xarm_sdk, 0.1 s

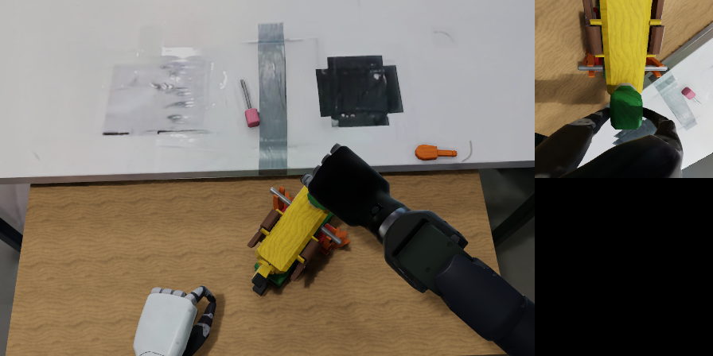R 473 -93 110, 40 3 -92, 52 81 25, 37, tips 0 99 171, 1 154 187, -13 98 116, -31 103 119, -51 105 116. L 330 74 -9, 49 -71 -51, 77 7 64, 0, tips 37 100 170, 37 123 179, 37 94 119, 53 96 115, 70 102 112. Camera 126 -17 905, 42 2 -91, 4 -100 0
right.set_servo_cartesian([473.4, -92.6, 109.6, 164.5, 17.9, 142.4])
right.set_gripper_position(358)
right.move_thumb(0.3, 99.5, 170.6)
right.move_index(1.1, 154.1, 187.2)
right.move_middle(-13.1, 97.9, 116.4)
right.move_ring(-30.8, 102.8, 119.0)
right.move_little(-51.4, 104.5, 115.5)
left.set_servo_cartesian([330.3, 73.6, -9.1, 128.5, 35.6, 59.1])
left.set_gripper_position(0)
left.move_thumb(37.0, 100.3, 169.5)
left.move_index(36.8, 123.3, 179.1)
left.move_middle(37.2, 94.0, 118.8)
left.move_ring(53.3, 96.2, 114.9)
left.move_little(70.4, 102.2, 111.5)

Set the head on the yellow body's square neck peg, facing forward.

right.set_servo_cartesian([474.2, -91.9, 106.0, 165.0, 17.5, 142.6])
right.set_gripper_position(0)
right.move_thumb(0.3, 98.9, 170.8)
right.move_index(1.1, 153.6, 187.2)
left.set_servo_cartesian([330.3, 73.5, -9.1, 128.5, 35.6, 59.1])
left.move_thumb(36.9, 99.5, 170.0)
left.move_index(36.8, 123.2, 179.0)
left.move_little(70.4, 102.2, 111.4)
